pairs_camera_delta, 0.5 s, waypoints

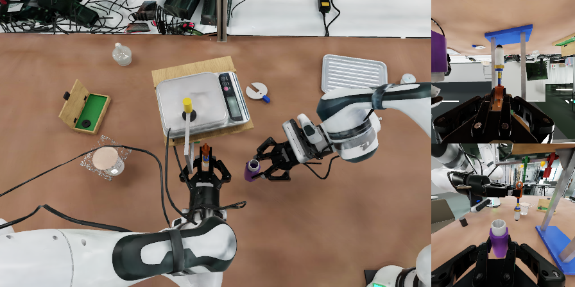R 110 79 899, -87 42 25, -29 -86 41, 40. L -27 24 829, 0 -84 54, -100 -1 -1, 22. Camera 1023, -1 -42 -91

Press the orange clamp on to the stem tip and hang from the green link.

R: position x=+0 y=+1 z=+1 rotation rx=+0.0 ry=-0.3 rz=-0.8 grip=-40 | L: position x=+5 y=-7 z=+1 rotation rx=-0.7 ry=+1.9 rz=-0.9 grip=-21
